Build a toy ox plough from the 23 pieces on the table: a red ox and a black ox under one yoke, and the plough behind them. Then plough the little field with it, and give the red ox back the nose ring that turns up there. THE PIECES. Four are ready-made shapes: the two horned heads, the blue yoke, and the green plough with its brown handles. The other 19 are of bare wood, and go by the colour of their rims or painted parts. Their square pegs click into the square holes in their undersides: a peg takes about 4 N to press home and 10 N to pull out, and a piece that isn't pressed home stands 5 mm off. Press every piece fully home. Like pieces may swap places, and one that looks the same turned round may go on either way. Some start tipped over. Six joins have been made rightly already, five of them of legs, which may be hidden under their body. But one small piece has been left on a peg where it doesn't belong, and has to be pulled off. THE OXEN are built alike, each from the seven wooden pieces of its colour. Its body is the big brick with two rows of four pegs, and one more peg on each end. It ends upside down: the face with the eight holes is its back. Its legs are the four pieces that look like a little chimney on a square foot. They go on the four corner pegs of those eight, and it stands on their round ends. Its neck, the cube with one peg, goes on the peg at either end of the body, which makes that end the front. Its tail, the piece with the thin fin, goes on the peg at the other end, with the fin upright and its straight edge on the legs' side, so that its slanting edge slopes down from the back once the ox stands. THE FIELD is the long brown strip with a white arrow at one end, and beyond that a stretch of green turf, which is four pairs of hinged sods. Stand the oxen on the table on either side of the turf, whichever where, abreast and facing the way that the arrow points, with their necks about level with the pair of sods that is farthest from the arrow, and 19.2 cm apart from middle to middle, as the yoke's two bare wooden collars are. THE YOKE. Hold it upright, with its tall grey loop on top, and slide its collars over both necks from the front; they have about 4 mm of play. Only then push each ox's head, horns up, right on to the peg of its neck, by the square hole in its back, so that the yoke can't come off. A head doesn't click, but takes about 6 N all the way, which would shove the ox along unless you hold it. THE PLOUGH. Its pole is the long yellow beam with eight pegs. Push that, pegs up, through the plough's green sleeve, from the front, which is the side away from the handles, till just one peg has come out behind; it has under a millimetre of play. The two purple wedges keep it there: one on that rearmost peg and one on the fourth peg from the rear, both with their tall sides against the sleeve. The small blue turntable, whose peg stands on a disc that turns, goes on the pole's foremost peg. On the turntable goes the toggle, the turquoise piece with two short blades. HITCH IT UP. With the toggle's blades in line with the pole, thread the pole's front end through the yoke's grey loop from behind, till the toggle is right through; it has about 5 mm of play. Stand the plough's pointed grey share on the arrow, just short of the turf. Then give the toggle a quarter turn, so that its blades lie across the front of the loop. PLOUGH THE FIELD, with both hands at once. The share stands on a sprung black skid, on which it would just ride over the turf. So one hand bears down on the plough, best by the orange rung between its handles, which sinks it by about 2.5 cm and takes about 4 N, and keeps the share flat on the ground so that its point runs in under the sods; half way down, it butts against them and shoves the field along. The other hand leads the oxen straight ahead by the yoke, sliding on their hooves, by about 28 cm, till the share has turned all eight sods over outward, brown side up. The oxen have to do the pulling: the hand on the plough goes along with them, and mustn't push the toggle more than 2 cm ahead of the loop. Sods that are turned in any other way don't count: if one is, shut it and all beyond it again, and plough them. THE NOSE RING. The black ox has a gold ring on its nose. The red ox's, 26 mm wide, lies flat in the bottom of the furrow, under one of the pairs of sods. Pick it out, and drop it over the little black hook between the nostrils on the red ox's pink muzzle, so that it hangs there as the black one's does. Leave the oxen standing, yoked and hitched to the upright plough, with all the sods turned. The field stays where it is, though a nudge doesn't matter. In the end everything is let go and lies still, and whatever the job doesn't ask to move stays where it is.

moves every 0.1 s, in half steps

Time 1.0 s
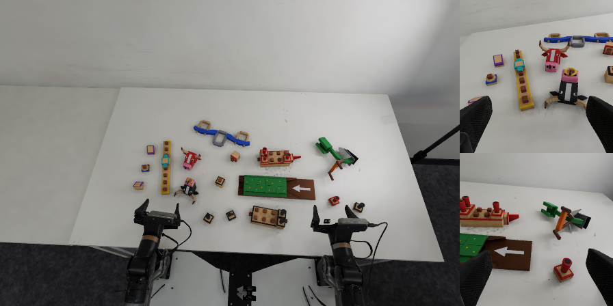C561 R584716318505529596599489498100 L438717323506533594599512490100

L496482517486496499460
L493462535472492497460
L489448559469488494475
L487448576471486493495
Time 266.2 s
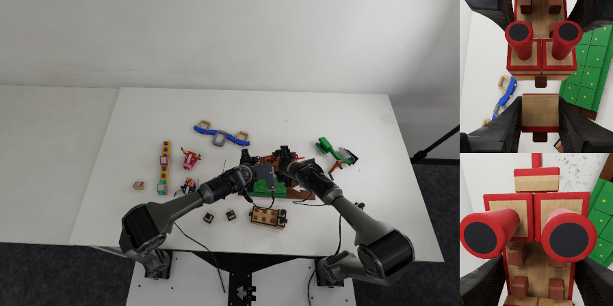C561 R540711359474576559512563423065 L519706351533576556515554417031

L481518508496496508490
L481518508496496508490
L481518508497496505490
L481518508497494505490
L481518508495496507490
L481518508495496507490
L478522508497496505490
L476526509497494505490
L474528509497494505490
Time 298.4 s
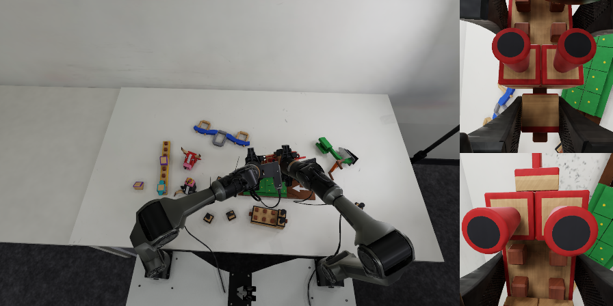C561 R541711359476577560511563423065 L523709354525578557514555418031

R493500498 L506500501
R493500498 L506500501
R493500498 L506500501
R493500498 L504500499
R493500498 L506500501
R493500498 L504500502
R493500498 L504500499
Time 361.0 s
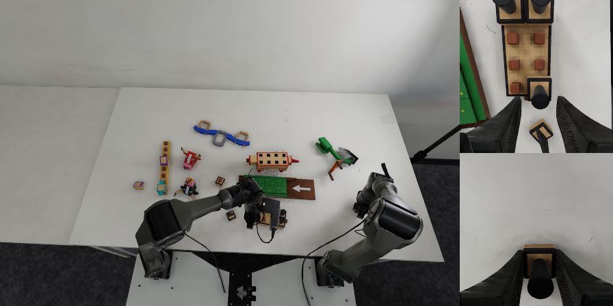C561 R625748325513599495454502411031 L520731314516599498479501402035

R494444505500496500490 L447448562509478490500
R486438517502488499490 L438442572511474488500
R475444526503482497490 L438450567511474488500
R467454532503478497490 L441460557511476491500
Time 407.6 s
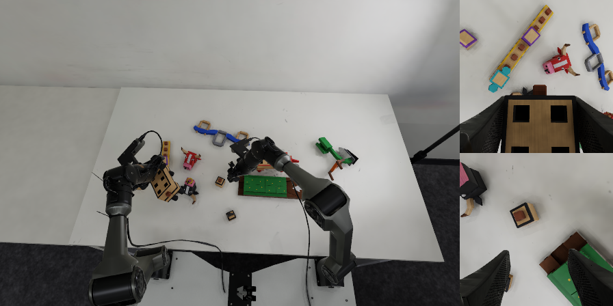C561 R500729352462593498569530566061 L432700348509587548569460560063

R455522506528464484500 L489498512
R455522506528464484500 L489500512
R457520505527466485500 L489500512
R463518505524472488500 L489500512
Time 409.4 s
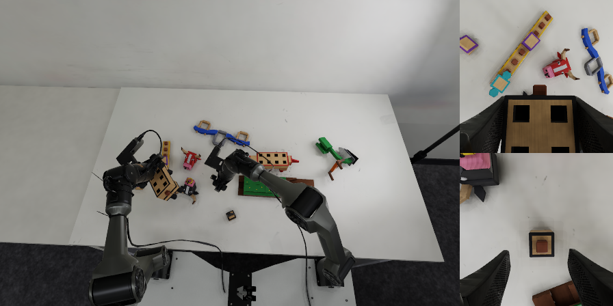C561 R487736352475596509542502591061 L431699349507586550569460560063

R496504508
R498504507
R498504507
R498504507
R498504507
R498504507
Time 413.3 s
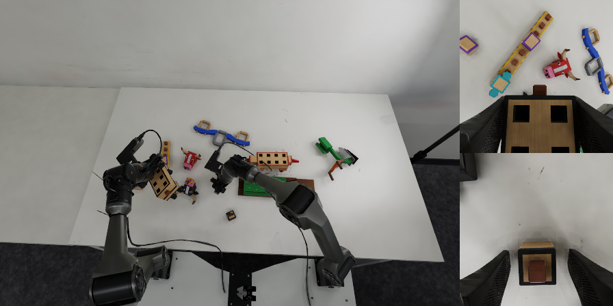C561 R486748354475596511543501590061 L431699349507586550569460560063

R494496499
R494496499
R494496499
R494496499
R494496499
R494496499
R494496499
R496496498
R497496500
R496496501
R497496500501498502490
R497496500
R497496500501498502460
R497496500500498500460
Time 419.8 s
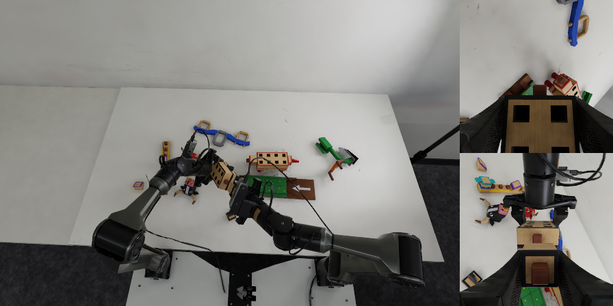C561 R499688325448552568536441572031 L485715357548580537542442570063

R498496501504496505490 L522508489494498492490
R497502505 L514506491496498495490
R496506511 L506504492
R496510514 L505504491
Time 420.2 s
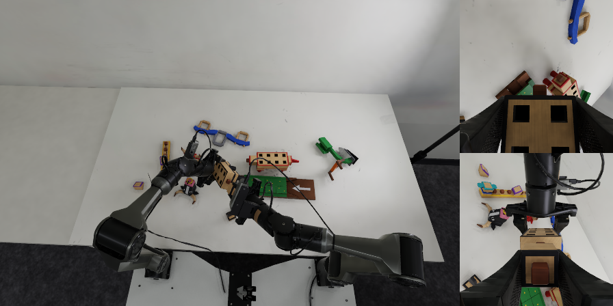C561 R498687324445549567536441573031 L486716357549579537541442571063

R496514517 L505504491
R496518517502500499490 L507504489
R497516513 L507504489
R499512508 L505504491
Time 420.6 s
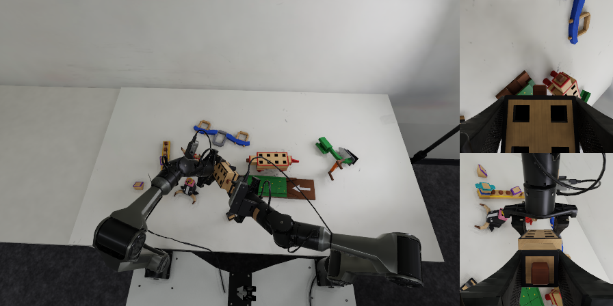C561 R498689326444549567536441572031 L486716357549579537540442571063

R501508507 L505504491
R501508507 L505502491
R501508504 L505504491
R501506504 L505504491
R501506504 L505502491
R501506504 L505502491
R501506504 L505504491
R503506503 L505504491
R503506503 L505504491
R503506503 L505502491
R501504504 L505504491
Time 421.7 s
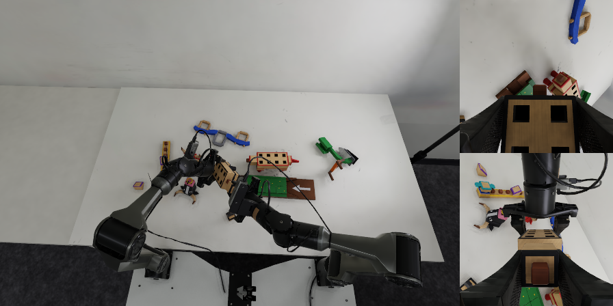C561 R498689326445549567536441572031 L486716357549579537540442571063

R501504504 L505502491
R501504504 L504502492
R501504504 L505502493
R500504503 L505500493
R500504503 L505500493
L505500493
L503502495
L503502495
L503500495
L502500493
L502502493
L502502493
L502500496
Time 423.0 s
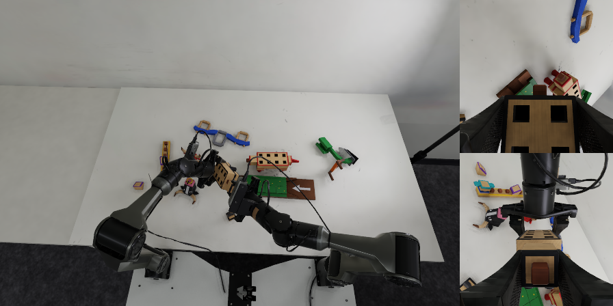C561 R498690327445549568536441572031 L487716356549579536540443572063

L502500496
L502500496
L502500496
L502500496
L502500496
L502500496
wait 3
R501504504
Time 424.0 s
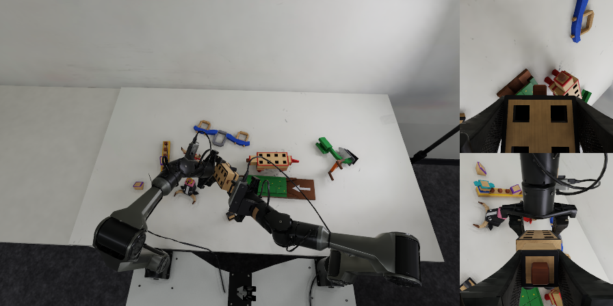C561 R498690327445549568536441572031 L487716356549579536540443572063

R499508508
R498510510
R495510509
R495510509
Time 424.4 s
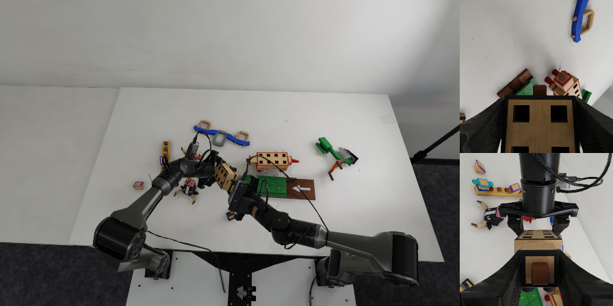C561 R497691328445549568535441572031 L487717356549579536540443572063

R496508508
R497506505
R500502503
hold
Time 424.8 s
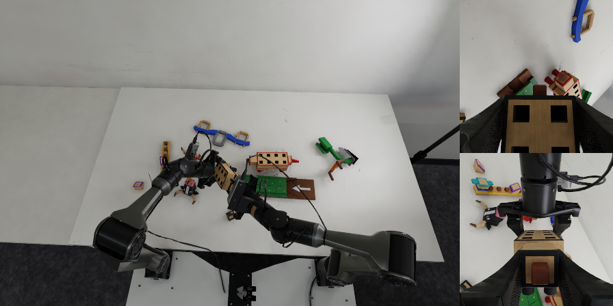C561 R497692329445549567535441572031 L487716356549579536540443572063

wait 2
R498500501
R498502504
R497504505
R497506505
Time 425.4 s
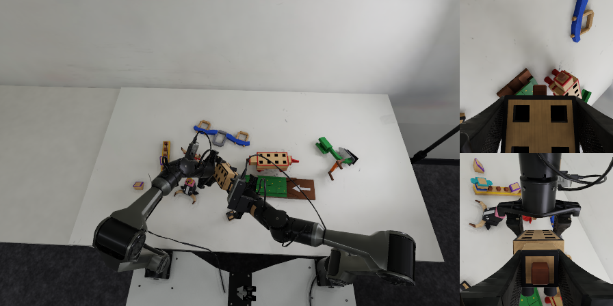C561 R497693330445549568535441572031 L487716356550579536540443572063

R497506505
R498506507
R498506507
R498506507
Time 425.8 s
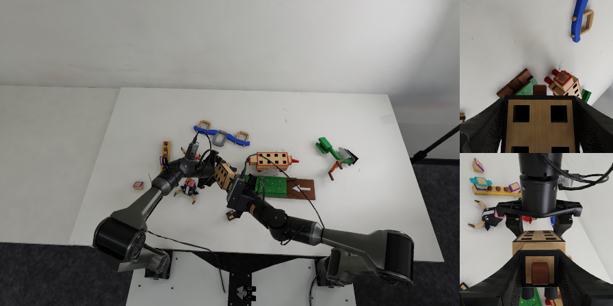C561 R496694331445549567535441572031 L487716356550579536539443572063

R498506504
R500504503
hold
hold
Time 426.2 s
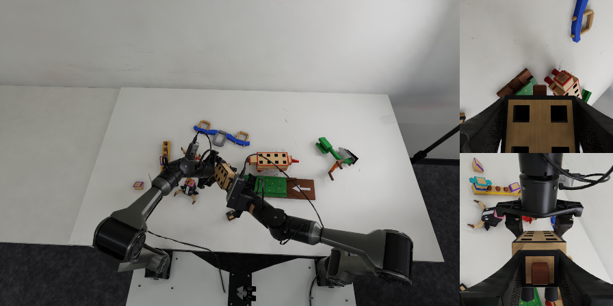C561 R496694331445549567535441572031 L487716356550579536540443572063

hold
R502508506500502497490 L505496496499502498490
R504516507 L508492491497504497490
R505522512498504494490 L513488487497506497490
R506528513496506493490 L517484486499506496490
R509530514498506491490 L518482485498506494490
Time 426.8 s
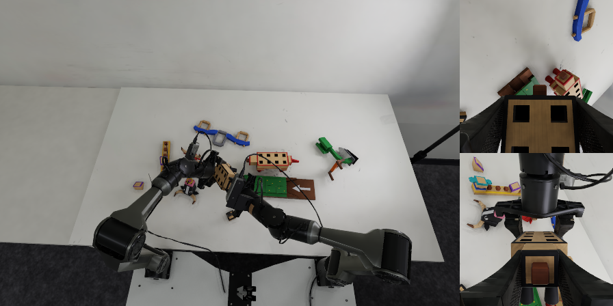C561 R495695332445549567535440572031 L487717356550579535540443572063

R509532514496506493490 L520480483498506494490
R507530512496506493490 L518480485499506496490
R509530511496506493490 L518480485501506494490
R509530511496506493490 L520480483501506494490
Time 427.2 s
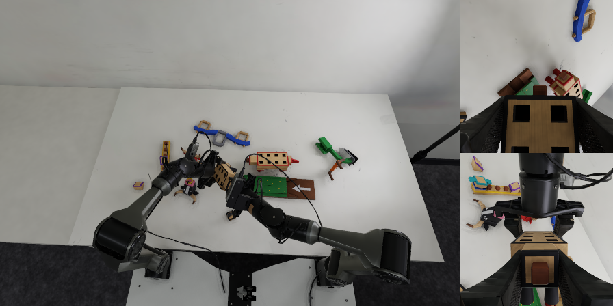C561 R495695332445549567535440572031 L487717356549579535540443572063

R509530511496506493490 L520480483499508496490
R509528511496506493490 L521480485498506494490
R509528511496504493490 L521478485499508493490
R509528511496504493490 L521478485501508494490
R509528511496506493490 L520478483499508496490
R509528511496506493490 L520480483498508494490
R509528511496506493490 L521478485498508494490
R505516506499502496490 L512486493500504497490
R501504502499502498490 L504492499502502499490
R498502501500500500490 L504494502
R497496500 L499498506501500502490
R496490498500498503490 L495500509
R495486497 L493504511503498503490
R495484497501498504490 L492506512
R495484497 L492506512
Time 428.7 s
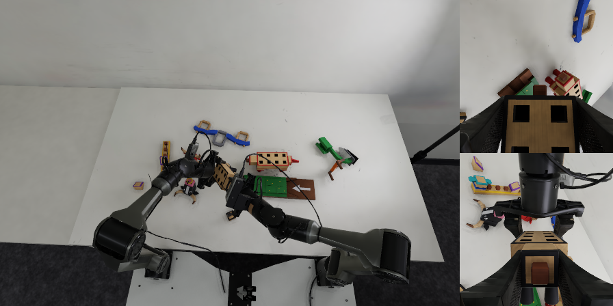C561 R495695332445549567535440572031 L487717356549579535539443572063

R495484497 L492504512
R497490500 L498502507
R498496501501500502490 L503498503501502502490
R500498503500502500490 L501496502
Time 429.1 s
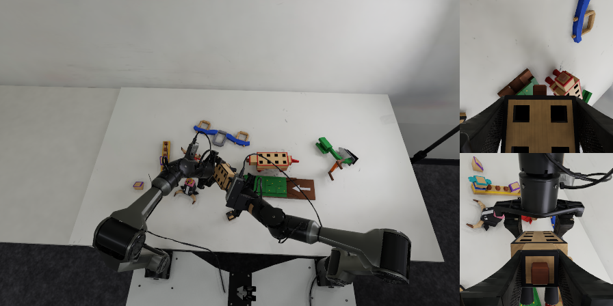C561 R495695332444549567535440572031 L487717356549579535539443572063

R501498502 L501496502
L501496502
L501496502
L501496502
L501496502
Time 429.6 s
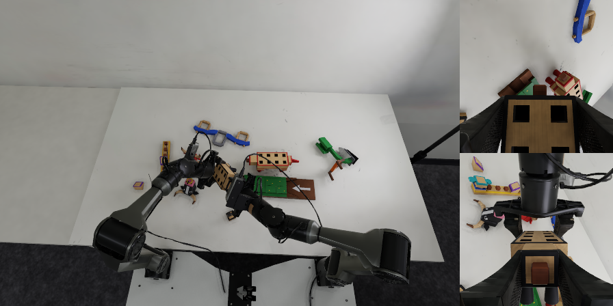C561 R495695332444549567535440572031 L487717356549580535539444572063

L503496503
L503496503
L503498503
L503498503
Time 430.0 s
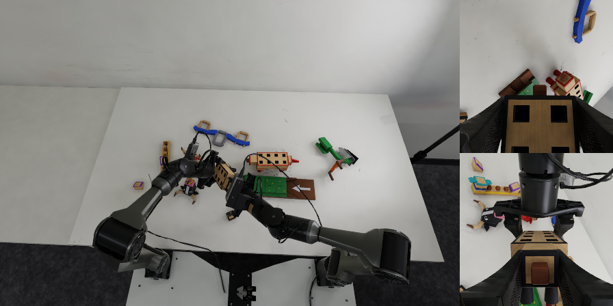C561 R495695332444549567535441572031 L486717356549580535540444573063

L503498503
L503498503
L503498503
L503498503
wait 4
R500500500500500500530
R499500498500500500530
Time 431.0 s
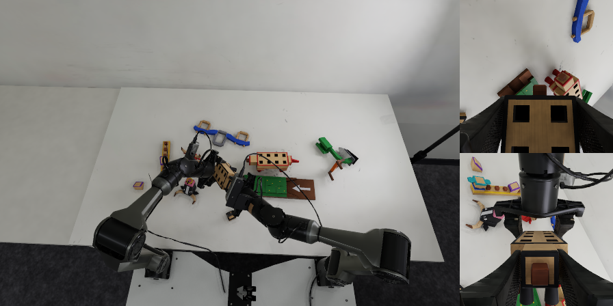C561 R495695332445549568536440572036 L487716356549580535540443572063

R499502498500500500524
R500500500500500500505 L496502501
L494502502
L494502502
L494502502
L494502502
L494502502
L496502501
L496502501
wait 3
R515486480
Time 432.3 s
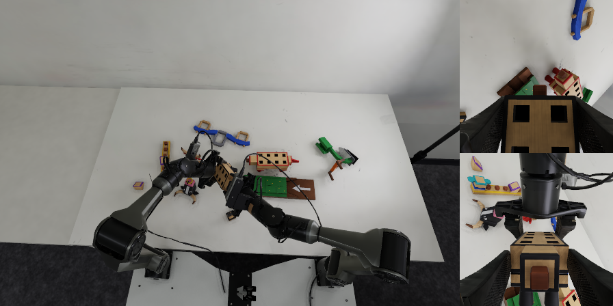C561 R495695332445549567535440572059 L488716356549580535541443571063

R532474460498500501500
R540482464490508503500
R542500475483516504500
R536526493475522505500 L470496501503498503490
